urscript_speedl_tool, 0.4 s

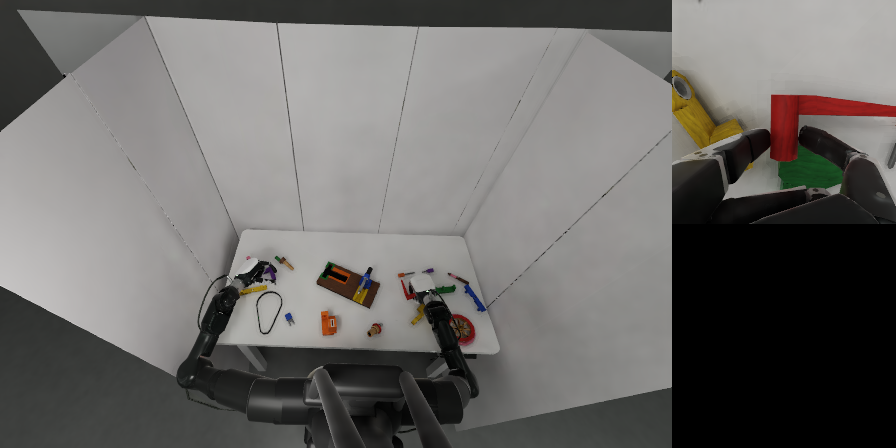R 356 1141 544, 4 100 6, -25 -5 97, 19, tips -7 129 176, -6 170 176, -9 119 108, -35 125 113, -59 129 105. L -247 1044 583, 71 70 5, 13 -20 97, 28, tips 8 124 180, 8 176 179, 12 121 112, 39 124 115, 64 129 106. Camera 1200, 1 77 64, 100 -1 0

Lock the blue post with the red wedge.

speedl(in_tool([0.046, -0.029, -0.020, -0.38, -1.02, -0.57]), a=5) # right
rq_move(255) # right
set_thumb([0.000, 0.000, 0.000]) # right
set_index([0.000, 0.000, 0.000]) # right
set_middle([0.000, 0.000, 0.000]) # right
set_ring([0.000, 0.000, 0.000]) # right
set_little([0.000, 0.000, 0.000]) # right
speedl(in_tool([0.000, 0.000, 0.000, 0.00, 0.00, 0.00]), a=5) # left
rq_move(172) # left
set_thumb([0.000, 0.000, 0.000]) # left
set_index([0.000, 0.000, 0.000]) # left
set_middle([0.000, 0.000, 0.000]) # left
set_ring([0.000, 0.000, 0.000]) # left
set_little([0.000, 0.000, 0.000]) # left
